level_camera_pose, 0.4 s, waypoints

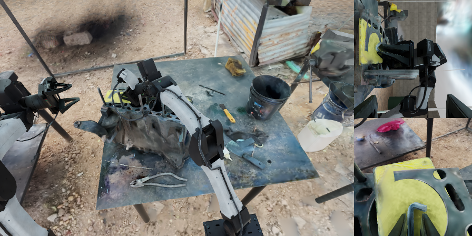R -223 542 571, -83 50 25, 29 0 96, 15. L -393 476 513, 92 0 40, 0 -100 1, 65. Camera 799, 0 77 64, 100 0 0
R444636393417550525529500596015 L402619378592500540500400501065

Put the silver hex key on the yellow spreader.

R442631396418547533538500592003
